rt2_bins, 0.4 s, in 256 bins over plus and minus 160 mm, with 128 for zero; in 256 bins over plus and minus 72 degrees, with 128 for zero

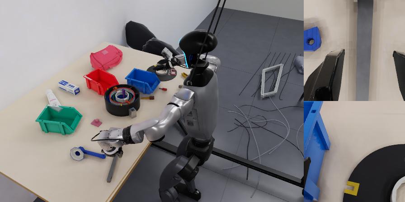R 364 -290 92, 89 24 -39, 23 -97 -9, 81. L 187 346 42, 11 -30 -95, -93 -38 1, 42. Camera -285 827 881, 40 -66 -64, -85 -52 0

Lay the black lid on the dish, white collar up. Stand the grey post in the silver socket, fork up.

0 117 89 96 120 136 106 0 128 128 128 128 128 128 123
